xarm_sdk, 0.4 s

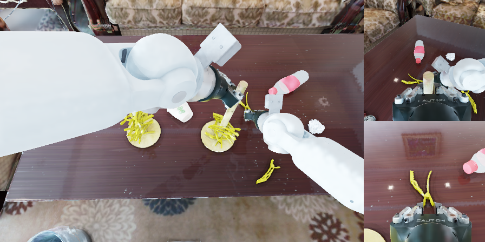R 693 -290 16, 64 -5 -77, -7 -100 1, 23. L 588 -157 298, 36 -62 -70, -87 -50 -1, 21. Camera 302 0 707, 45 -1 -89, -1 -100 1
right.set_servo_cartesian([693.3, -290.5, 15.6, 179.5, -39.7, -4.0])
right.set_gripper_position(196)
left.set_servo_cartesian([587.6, -156.9, 298.1, -179.5, -45.6, -60.7])
left.set_gripper_position(180)

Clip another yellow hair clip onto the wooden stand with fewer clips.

right.set_servo_cartesian([642.4, -295.0, 75.9, 179.7, -41.2, 1.6])
right.set_gripper_position(101)
left.set_servo_cartesian([586.2, -156.2, 296.1, -179.6, -45.2, -60.7])
left.set_gripper_position(76)
